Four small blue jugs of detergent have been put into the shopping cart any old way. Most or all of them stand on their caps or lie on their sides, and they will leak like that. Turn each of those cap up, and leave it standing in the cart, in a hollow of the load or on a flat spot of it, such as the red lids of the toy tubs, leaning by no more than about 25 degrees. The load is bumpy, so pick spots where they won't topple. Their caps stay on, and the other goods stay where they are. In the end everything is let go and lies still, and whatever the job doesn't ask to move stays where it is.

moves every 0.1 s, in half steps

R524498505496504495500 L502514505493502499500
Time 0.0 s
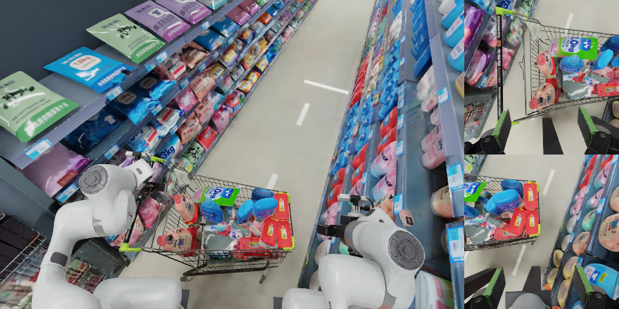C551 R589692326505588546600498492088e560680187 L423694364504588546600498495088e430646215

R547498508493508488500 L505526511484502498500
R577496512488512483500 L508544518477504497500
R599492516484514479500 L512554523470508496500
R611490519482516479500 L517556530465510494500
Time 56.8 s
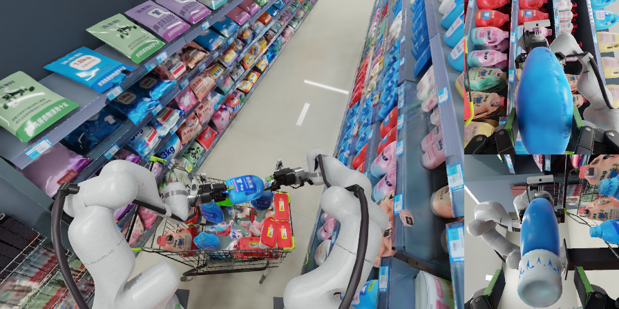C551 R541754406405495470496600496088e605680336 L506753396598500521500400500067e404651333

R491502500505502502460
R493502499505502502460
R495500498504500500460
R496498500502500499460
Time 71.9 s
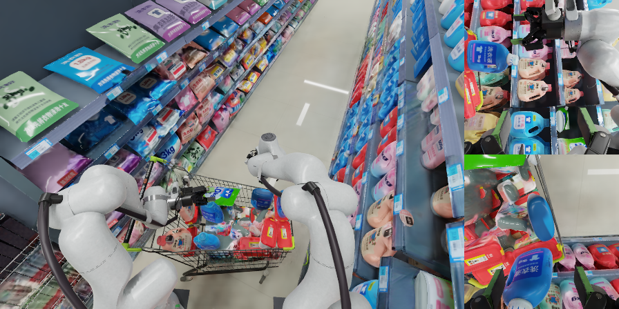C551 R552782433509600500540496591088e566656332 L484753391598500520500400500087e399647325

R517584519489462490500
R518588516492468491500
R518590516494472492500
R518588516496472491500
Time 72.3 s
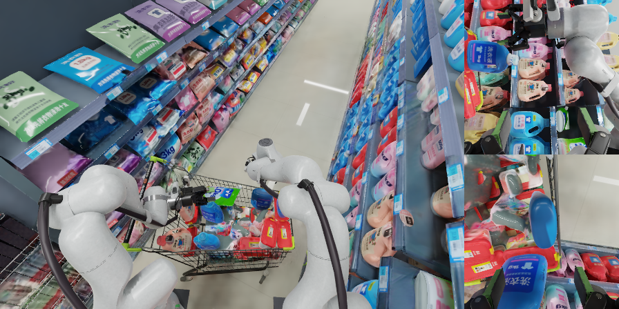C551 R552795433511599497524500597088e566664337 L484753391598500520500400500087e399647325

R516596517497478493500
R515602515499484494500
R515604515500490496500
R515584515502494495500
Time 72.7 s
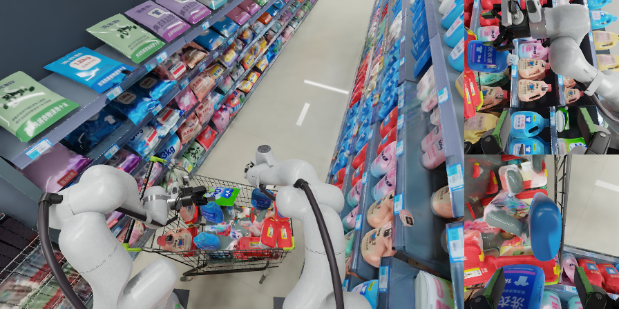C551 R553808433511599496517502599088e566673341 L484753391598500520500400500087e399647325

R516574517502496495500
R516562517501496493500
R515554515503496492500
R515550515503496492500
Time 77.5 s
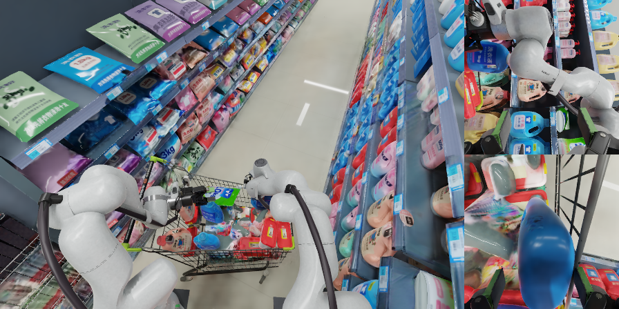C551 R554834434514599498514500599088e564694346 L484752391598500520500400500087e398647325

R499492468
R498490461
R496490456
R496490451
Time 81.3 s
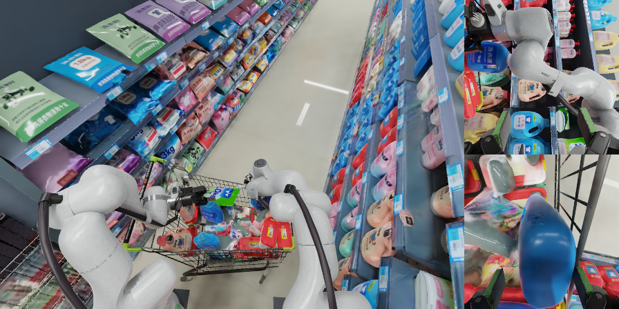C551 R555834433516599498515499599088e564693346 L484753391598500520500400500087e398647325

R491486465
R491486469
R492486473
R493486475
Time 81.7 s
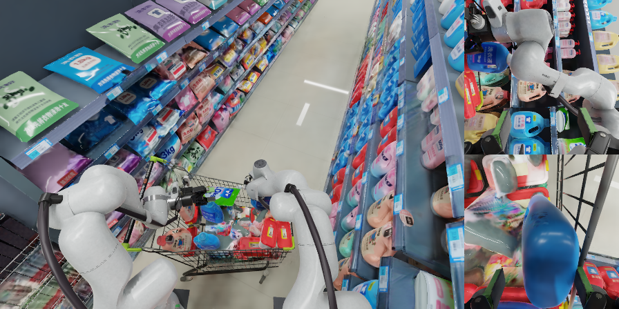C551 R555833432516599498515499599088e564691346 L484753391598500520500400500087e398647325

R494486476
R494488476
R494488476
R495488478
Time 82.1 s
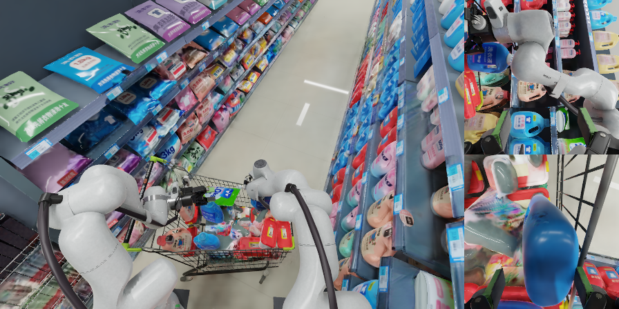C551 R554832431515599499515499599088e564690346 L484753391598500520500400500087e398647325

R497492477
R498498481
R499504487
R500506496
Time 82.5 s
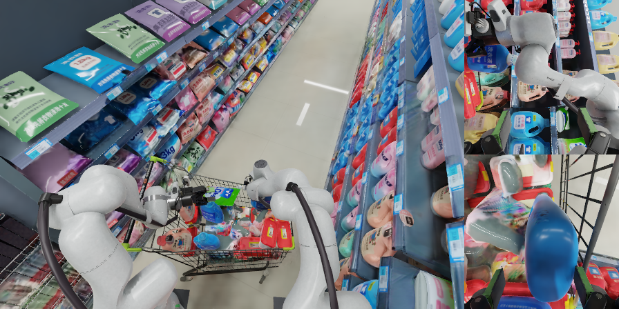C551 R554831429515599498515500599088e564687345 L484753391598500520500400500087e398647325

R500508500
R501508502
R498508501
R498508501
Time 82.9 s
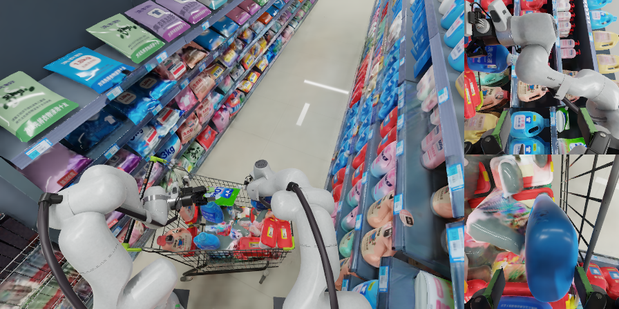C551 R554831428514599497516500599088e564687345 L484753391598500520500400500087e398647325

R498508501
R498508501
R499508503
R499508503
R499508503
R499510503500498500489
R500512504500498500489
R501514506500498500490
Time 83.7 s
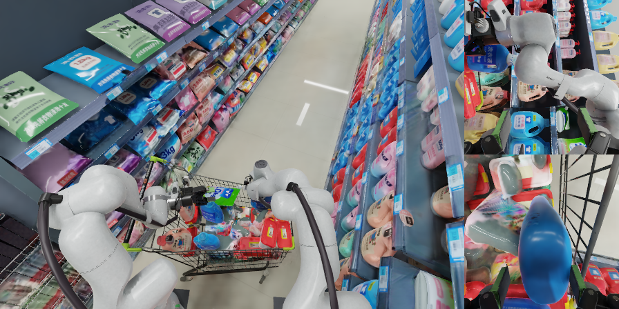C551 R554831429514599498516500599077e564688345 L484753391598500520500400500087e398647325

R503522501
R503524501
R503526501
R504520498
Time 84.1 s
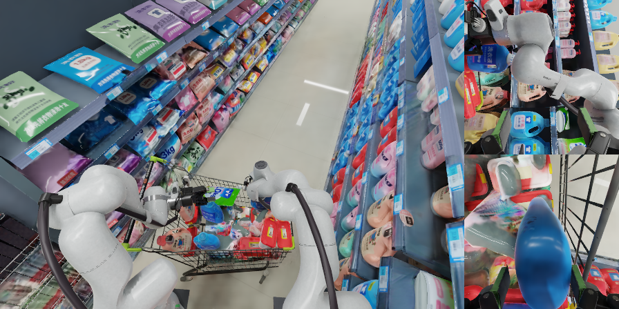C551 R554834429514599498516500599078e564690346 L484753391598500520500400500087e398647325

R504514498
R504506500
hold
hold
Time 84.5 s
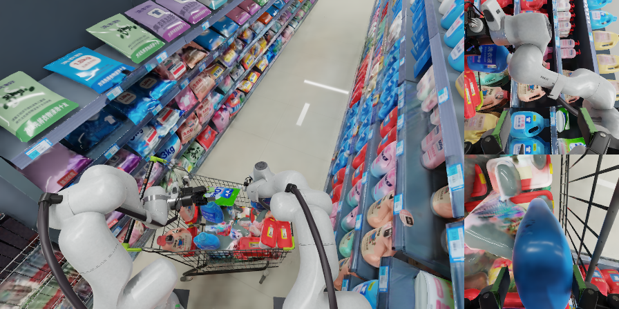C551 R554835429513599498516500599077e564691346 L484753391598500520500400500087e398647325

hold
hold
hold
hold
hold
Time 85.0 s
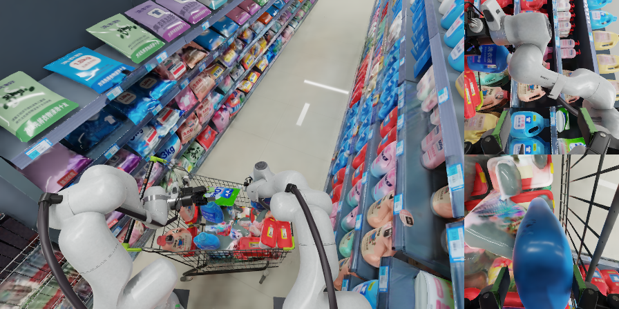C551 R554835429514599497515500599077e564691346 L484753391598500520500400500087e398647325

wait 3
R500502500
R500506500
R500512500
R500518500
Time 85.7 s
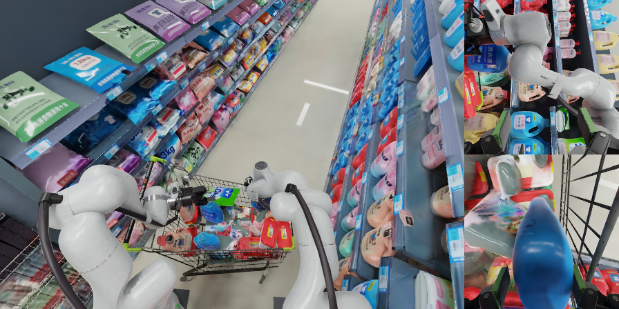C551 R554836429514599497515501599077e564692346 L484753391598500520500400500087e398647325

R500518500
R498514501
R500510504500500500460
R500506511502500499460
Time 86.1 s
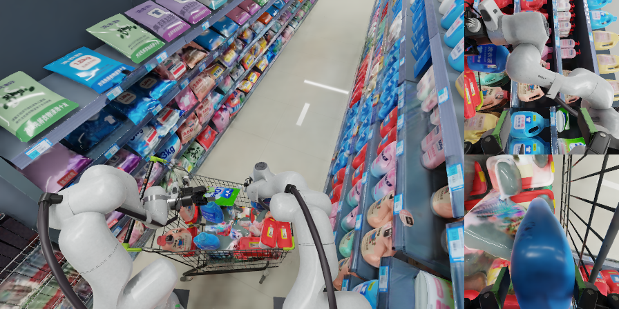C551 R554837430514599497515501599072e564693346 L484753391598500520500400500087e398647325

R500504511502500499460
R500510500500500500460
R499508498500500500460
R499508498500500500460
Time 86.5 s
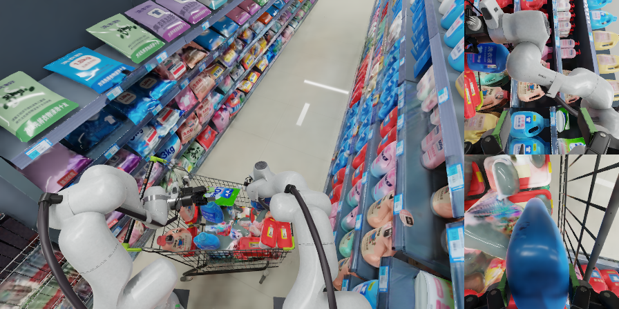C551 R554837431514599497515500599067e564693346 L484753391598500520500400500087e398647325

R499508498
R499508498
R496500500
R494490501
R489468500
R485446500
R481410502
R478372501
R479336503
R486346502
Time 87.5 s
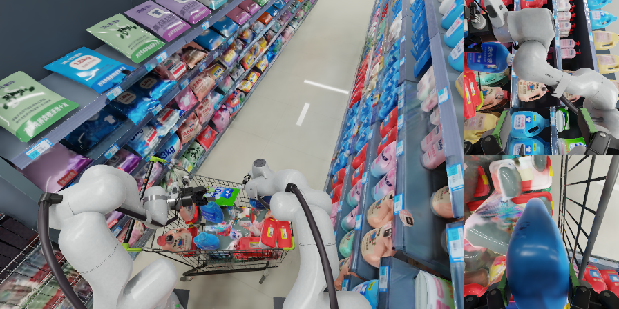C551 R552830431514599496514502599067e564689345 L484753391598500520500400500087e398647325

R492332501
R494326501
R497356497
R495348498
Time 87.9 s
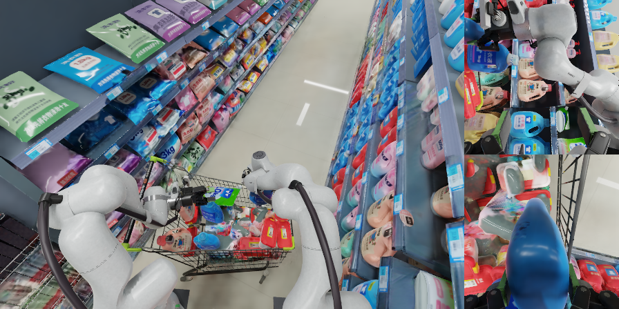C551 R550815431515599496515502599067e564678343 L484753391598500520500400500087e398647325

R492338492499504503490
R491324489497506503490
R493348490497506503490
R491342480491510504490
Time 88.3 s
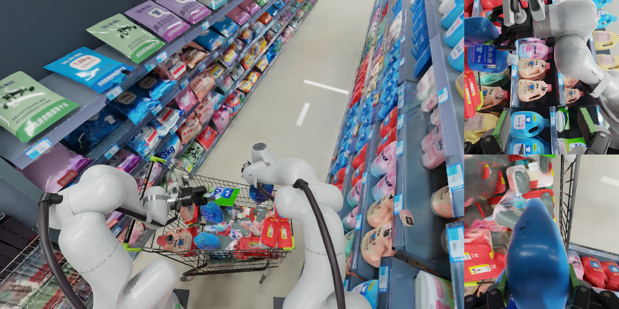C551 R549801430514599492518506598067e564670340 L484753391598500520500400500087e398647325

R488340468483518505490
R483342457474524509490
R481342456470528511490
R478358451464532513490
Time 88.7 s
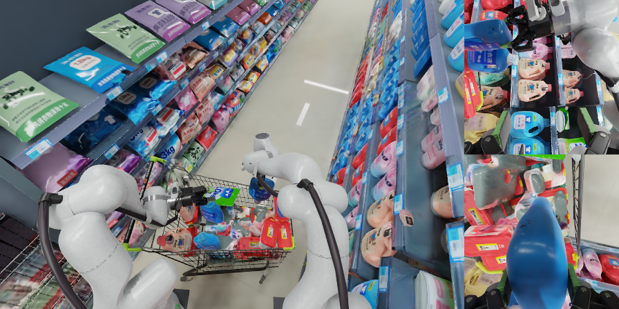C551 R547788426508597478528519594068e566665338 L484753391598500520500400500087e398647325

R474374441459534516490
R473392448461534515490
R479406468465536515490
R483416481468540516490
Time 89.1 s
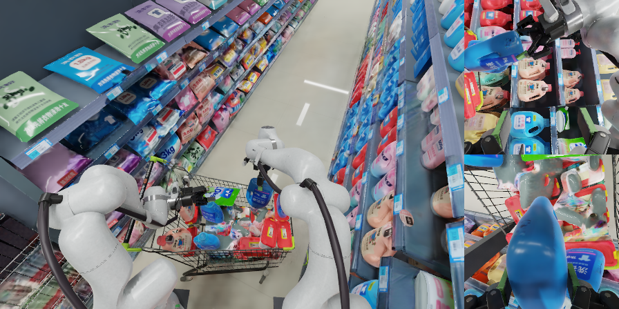C551 R544778415496590456538542582068e568666338 L484753391598500520500400500087e398647325

R484424488469540518490
R485428491468542521490
R484428489468542523490
R484426489468542523490
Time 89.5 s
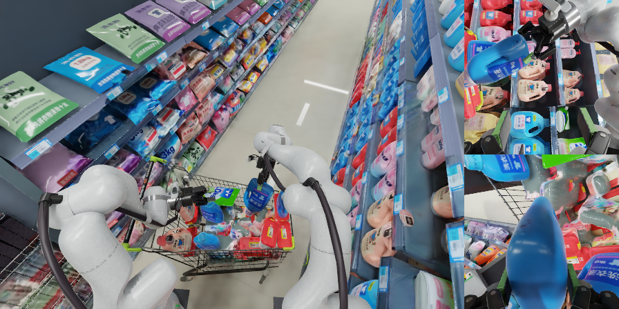C551 R542774411477579443545560566068e572672341 L484753391598500520500400500087e398647325

R484422489467540525490
R486420489468540527490
R486418489468540527490
R487418490469540529490
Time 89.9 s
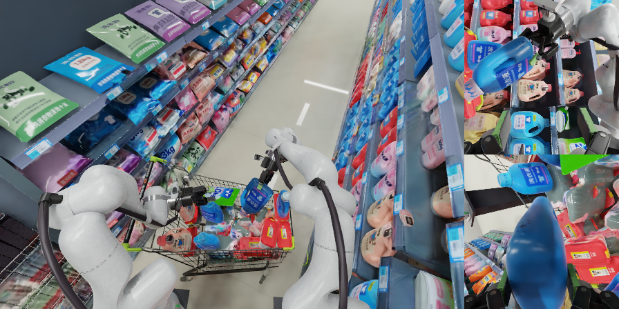C551 R541770408457565438545575548068e579677342 L484753391598500520500400500087e398647325

R489418490468540531490
R489416490469538533490
R489418490470538535490
R491418489470538535490
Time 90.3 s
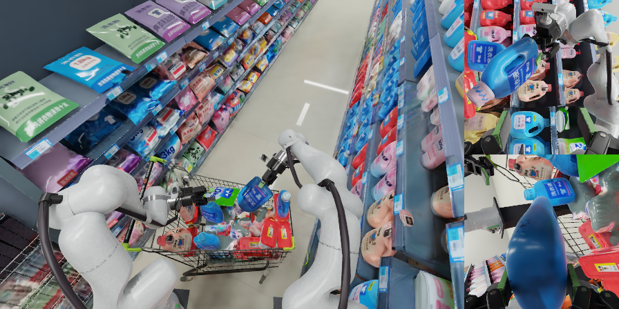C551 R541766406437549440538587530068e587680342 L484753391598500520500400500087e398647325

R491416484470538537490
R493416484471538539490
R493414484472536541490
R495414485473536542490
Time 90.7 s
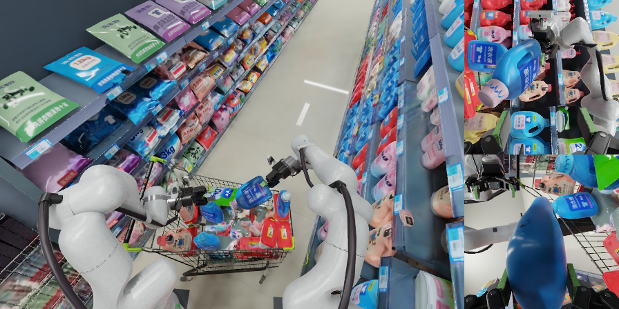C551 R541763405420530448526595515068e595681340 L484753391598500520500400500087e398647325

R497414488475536543490
R498416490477534547490
R500416491480534548490
R497424493486524537490
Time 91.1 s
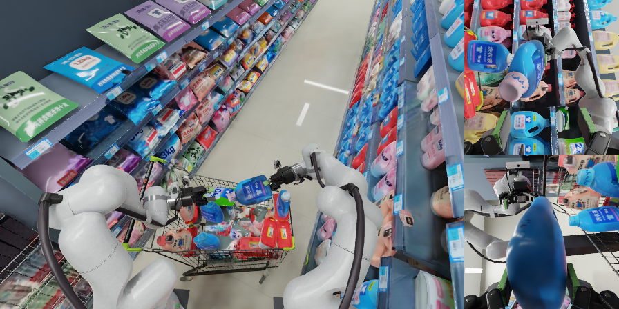C551 R543760404408509461508600503068e602681338 L484753391598500520500400500087e398647325

R495430493492516526490
R491436495494506516490
R487436499496504511490
R485438500497502508490
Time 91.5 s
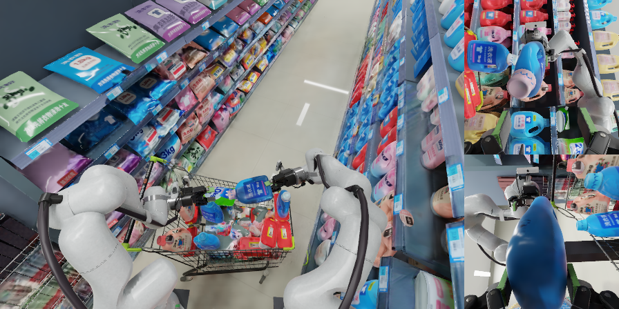C551 R543759404406503465503600501068e605681336 L484753391598500520500400500087e398647325

R487438499497502508490
R494444496496502506490
R500456491
R507472491
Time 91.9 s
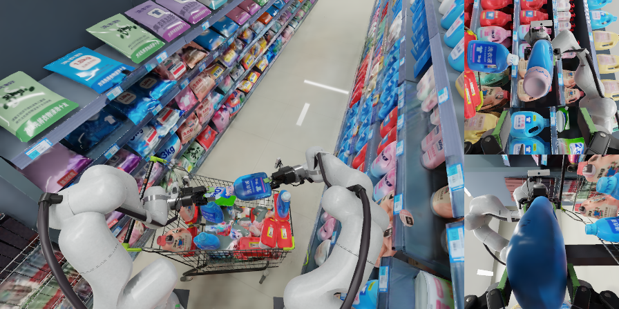C551 R541752404406500466499600501068e605679336 L484753391598500520500400500087e398647325

R506488493
hold
R498506501
R495508504
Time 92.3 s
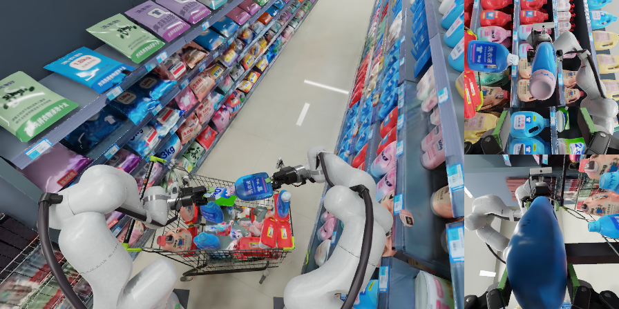C551 R542750403406499466500600499068e606676335 L484753391598500520500400500087e398647325

R496508506
R497506508
R497506508
R497506508
R499508507
R499508507
R500508509
R501506508
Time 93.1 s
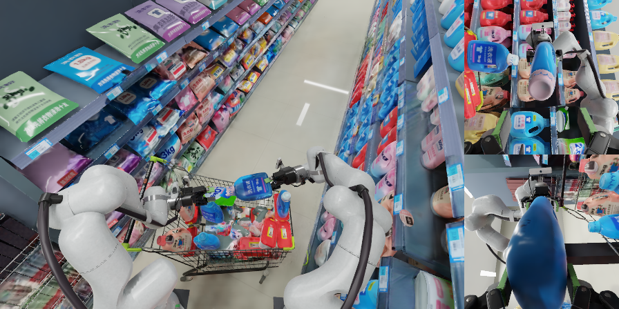C551 R542751403406499466499600499068e605677335 L484753391598500520500400500087e398647325

R501504506
R502502504
hold
hold
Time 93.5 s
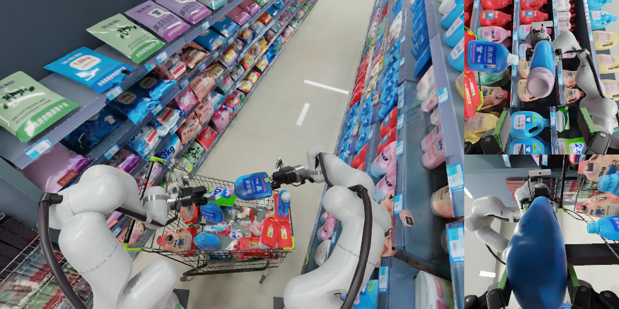C551 R542751404406499466499600500068e605678335 L484753391598500520500400500087e398647325

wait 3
L516502506501500497500
L531504511502502495500
L559508520502504490500
L579514531503506488500
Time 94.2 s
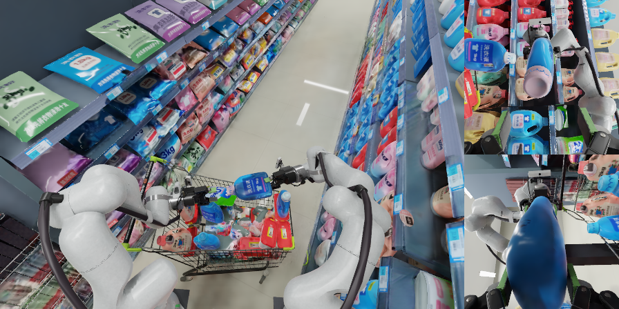C551 R542751404406499466499600500068e605678335 L488752391598498518498400500087e399648327

L572518534501504488500
L576518539500500491500
L578514538499496494500
L571508537501494497500
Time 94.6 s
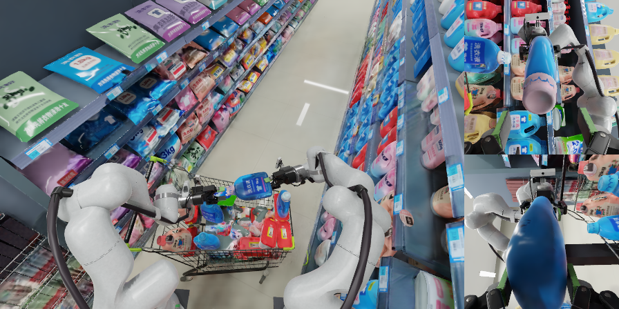C551 R542751404406499466499600500068e605678335 L498753393599494515494400499087e400653332

L565504533
L555504531
L548504529
L535506526
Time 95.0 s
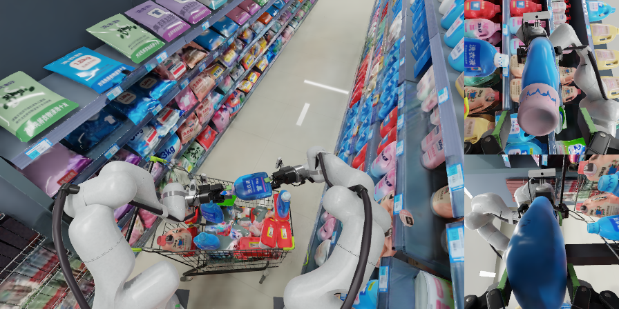C551 R542751404406499466499600500068e605678335 L506752394599494515494400499087e402654335

L523508523499494498500
L514508522499494498500
L510510522499494498500
L509508520499494498460
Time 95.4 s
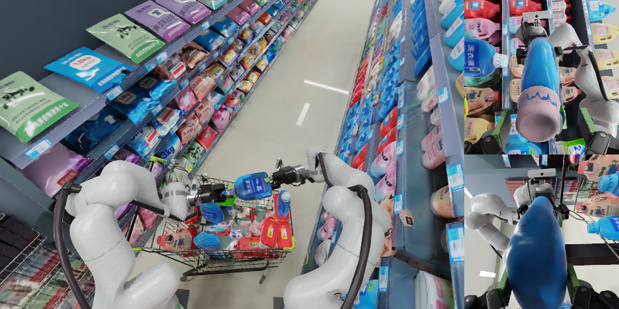C551 R542751404406499466499600500068e605678335 L507752395599494515494400499086e403655335

L509508520499494498460
L509508516499496498460
L507508512500496500460
L506500508501498497460
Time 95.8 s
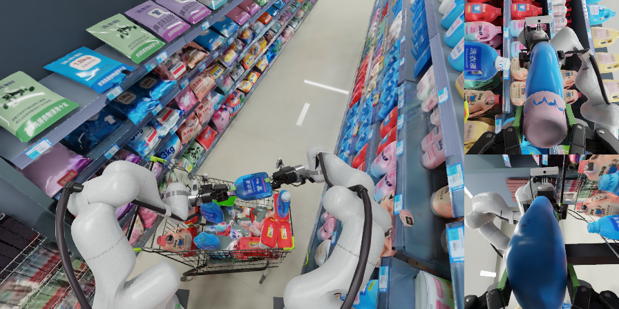C551 R542751404406499466499600499068e605678335 L508754396598494517494400499053e403656336

L503496507501498497460
R497498497 L501494506500500500460
R495498498 L500494504500500500460
R495498498 L500494504
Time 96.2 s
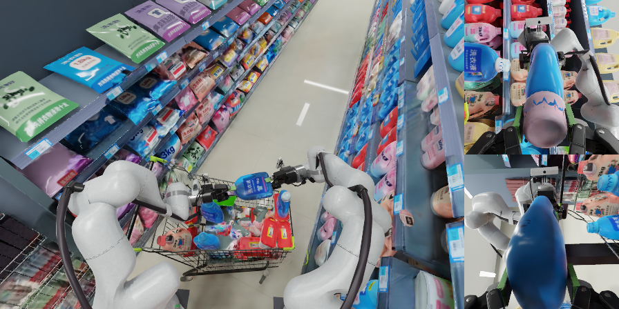C551 R543751404406500466500600500068e605678335 L508754397598494517494400499053e403657337

R494500496 L501494502
R494500496 L500494500
R494500496 L500496500
R494500496 L502496499
R494500496 L501496497
R496500495 L501496497
R496502495 L503496497
R497502497 L503496497
R497500497 L503496497
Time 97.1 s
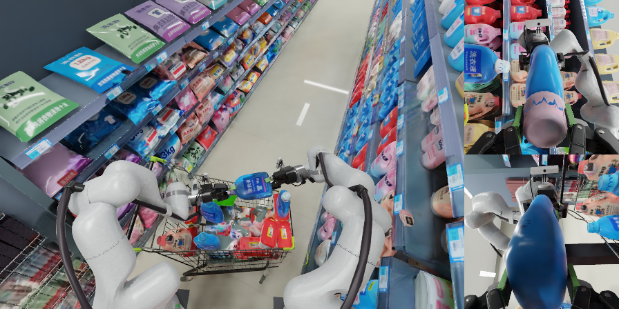C551 R542751404406499466500600500068e605678335 L508754398598493518494400499053e403657337

R497500497500498500520 L503496497
R497500497500498500520 L503496497
R497500497500498500520 L503496497
R497502499499500498516 L503496497
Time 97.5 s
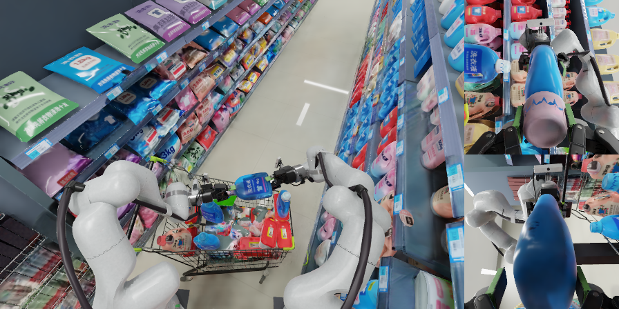C551 R541750403406498465498600500086e605678335 L508754398598494518494400499053e404657337

R505510502 L503494497
R508514503 L503492497
R508514503 L503492497
R508512503 L501492497
R506512504 L501492497
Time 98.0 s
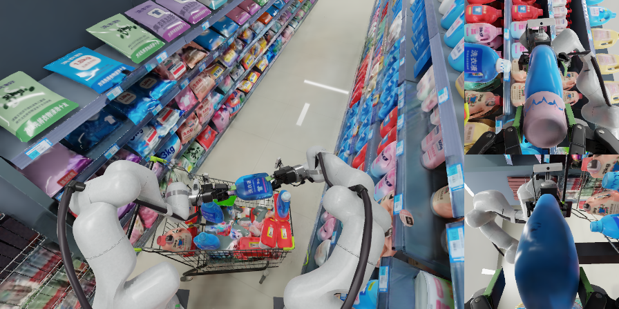C551 R541750403406498465498600499088e605677335 L508754397598494517494400499053e404656337

R506510504 L499492498
R504510505 L497494497
R504508505 L497494497
R504508505 L497494497
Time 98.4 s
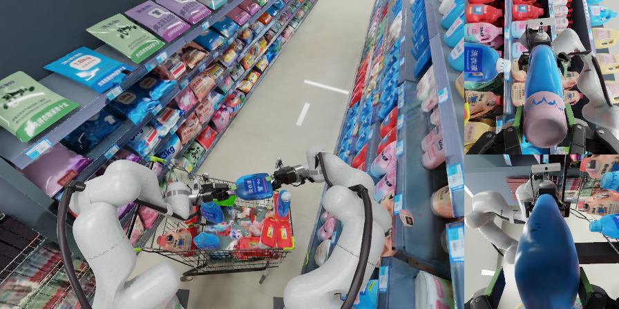C551 R541750403406499465499600499088e605677335 L509754398598495517495400499053e404656337

R504508505 L497494497
R525504513 L497494497
R546500519 L497494497
R571488522 L495494498
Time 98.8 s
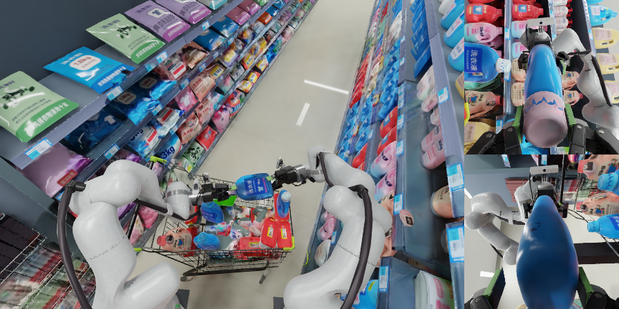C551 R543751404406500467501600499088e606677335 L509754397598495517495400499053e404656337

R591476519 L495494498
R588474512 L495496498
R580462489500496504500 L493498499499500503490
R565454465500494504500 L496500500500502509490
